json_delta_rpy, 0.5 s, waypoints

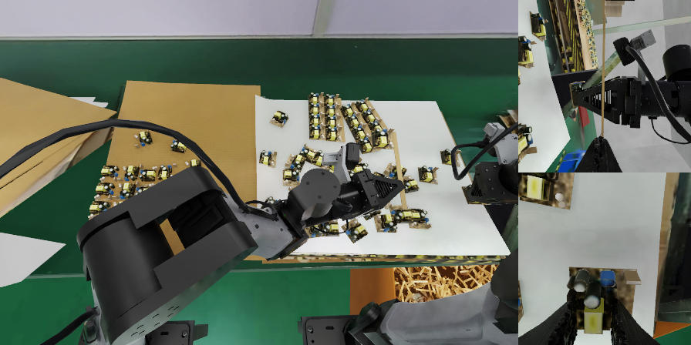R 237 -459 72, 13 -10 -99, -8 -99 9, 23. L 244 -280 108, 24 -97 3, -16 -1 99, 1. Camera 45 -18 523, 49 -2 -87, -3 -100 1

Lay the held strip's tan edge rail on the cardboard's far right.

{"right": {"position": {"x": 6.7, "y": -16.3, "z": -20.4}, "rotation": {"roll": -0.8, "pitch": 0.6, "yaw": 0.1}, "grip": 0.00}, "left": {"position": {"x": 2.0, "y": 0.9, "z": 2.3}, "rotation": {"roll": -0.4, "pitch": -0.3, "yaw": 0.9}, "grip": 0.00}}
